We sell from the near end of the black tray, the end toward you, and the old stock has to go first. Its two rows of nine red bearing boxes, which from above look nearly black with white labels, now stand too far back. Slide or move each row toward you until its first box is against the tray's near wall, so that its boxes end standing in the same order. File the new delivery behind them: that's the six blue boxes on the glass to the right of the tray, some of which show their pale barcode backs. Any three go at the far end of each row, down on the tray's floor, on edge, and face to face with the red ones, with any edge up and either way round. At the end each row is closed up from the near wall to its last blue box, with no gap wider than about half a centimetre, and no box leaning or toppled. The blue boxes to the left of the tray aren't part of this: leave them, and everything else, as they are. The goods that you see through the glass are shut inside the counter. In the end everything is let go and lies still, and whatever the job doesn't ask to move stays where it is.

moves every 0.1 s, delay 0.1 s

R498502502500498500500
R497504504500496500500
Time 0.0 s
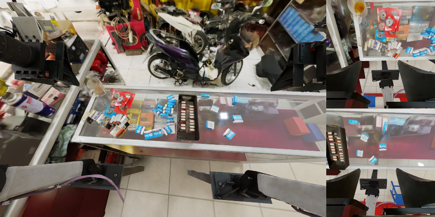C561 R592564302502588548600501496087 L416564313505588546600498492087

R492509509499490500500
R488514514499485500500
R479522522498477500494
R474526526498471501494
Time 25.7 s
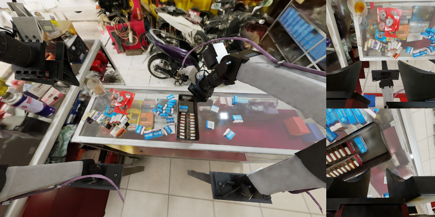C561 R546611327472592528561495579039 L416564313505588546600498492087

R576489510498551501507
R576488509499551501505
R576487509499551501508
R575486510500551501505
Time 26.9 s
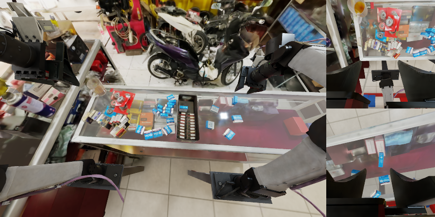C561 R600613337510592537596501472057 L416564313505588546600498492087

R506516494496504500500
R507508496498504499500
R507504496498503499500
R507502496498503499500
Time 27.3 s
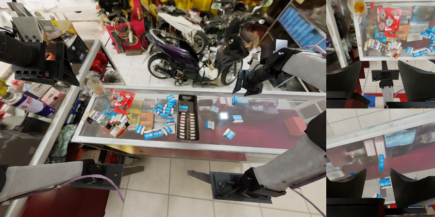C561 R600617337510593536596501471057 L416564313505588546600498492087

R507502495498503499500
R507502496498503499500
R507502495498503499500
R507502495498503499500
R507502496498503499500
R507502495498503499500
R507502496498503499500
R507502495498503499500
R507502496498503499500
R507502496498503499500
R507502496498503499500
R506502496498503499500
R507502496498503499500
R506502496498503499500
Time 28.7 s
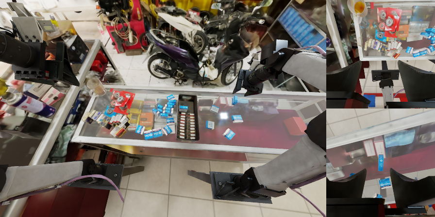C561 R600617337510593536595501470057 L416564313505588546600498492087

R505502496498502499500
R504502496
R504502496
R504502496
R504502496
R504502496
R503502497
R502501498
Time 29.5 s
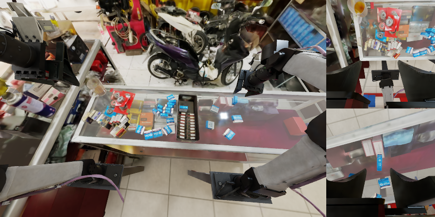C561 R601617336511593534595500469057 L416564313505588546600498492087

hold
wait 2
R500503499
R501507498
R500519495499502501500
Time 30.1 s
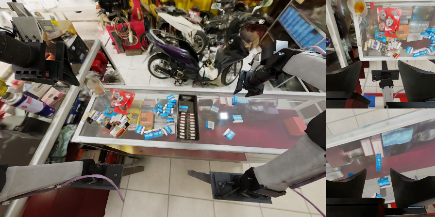C561 R601618336512593534595500468057 L416564313505588546600498492087

R500526492
R500530491498502501500
R499530491498502501500
R500523495
